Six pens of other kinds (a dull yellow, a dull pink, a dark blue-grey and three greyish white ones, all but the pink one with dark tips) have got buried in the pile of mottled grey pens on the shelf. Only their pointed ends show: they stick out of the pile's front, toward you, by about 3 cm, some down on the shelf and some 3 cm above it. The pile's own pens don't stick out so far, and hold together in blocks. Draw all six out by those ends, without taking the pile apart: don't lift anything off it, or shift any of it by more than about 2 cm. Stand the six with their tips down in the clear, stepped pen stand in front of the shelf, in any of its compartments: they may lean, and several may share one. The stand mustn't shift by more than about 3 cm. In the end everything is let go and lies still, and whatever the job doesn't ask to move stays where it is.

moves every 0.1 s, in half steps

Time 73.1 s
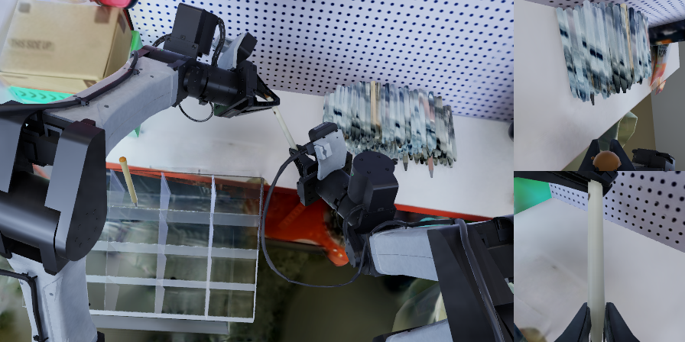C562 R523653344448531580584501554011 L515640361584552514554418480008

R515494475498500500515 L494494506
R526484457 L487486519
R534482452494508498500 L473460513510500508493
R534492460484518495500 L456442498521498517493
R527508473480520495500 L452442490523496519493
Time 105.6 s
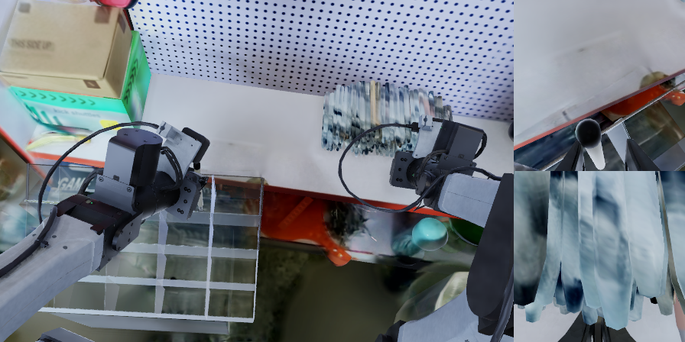C562 R583673347509577563599501485008 L481652330544568559584491447027

R477508393490492504493 L494420492487500489500
R480508413490494504493 L494442494485500489500
R478510415490494504493 L498458490477502487500
R476514411490494504493 L501460488471502483500
R478516419490494504493 L504462492477502485500
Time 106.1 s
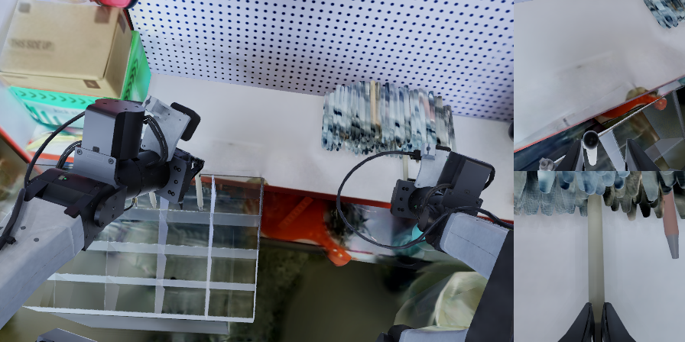C562 R581673333509577563599501485008 L481640332549568555583482448027

R476516419488494505493 L510462502477502483522
R476516417488492505493 L514468501471502481522
R474520407488494505493 L519466515469502477512
R472522405488494507493 L523460525469502475500
R474522415488494507493 L527468527469502475500
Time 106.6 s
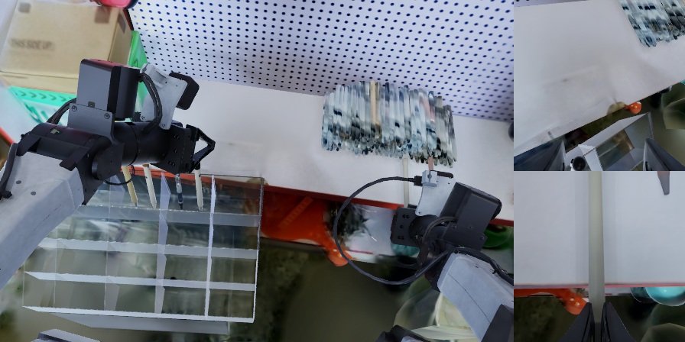C562 R579672320509576564599501485008 L484633337557569546580467451049

R474522421488494507493 L531474527467502475500
R469492439494486508493 L529482525469502475500
R462464456500476508493 L527484523471502477500
R460450466502472510493 L523486517475502479500
R443450485504468510493 L523486517477502481500
